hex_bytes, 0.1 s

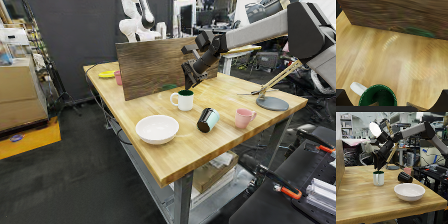R 101 282 720, -53 70 48, 69 3 72, 48. Camera 387, -1 50 87, 100 2 0

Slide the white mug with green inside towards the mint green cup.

7DB7FD8348008008005CB
